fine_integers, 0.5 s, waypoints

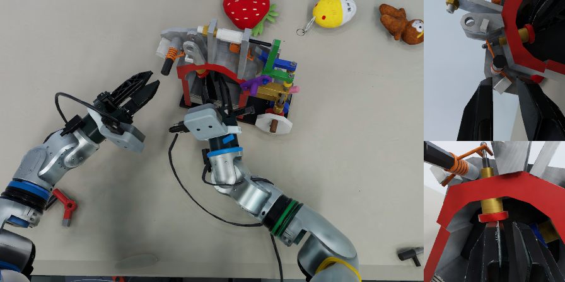R 403 -42 136, 96 17 23, 5 -89 45, 12. L 383 59 154, 63 -75 20, -9 -33 -94, 21. Camera 80 -42 663, 36 0 -93, 0 -100 0
40274,-4192,13599,17122,5894,22719,1235,38318,5931,15360,-8544,15924,-21662,2060

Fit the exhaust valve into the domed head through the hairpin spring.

40078,-4755,12902,17099,5878,22817,1181,38293,5974,15498,-8514,15856,-21712,1893
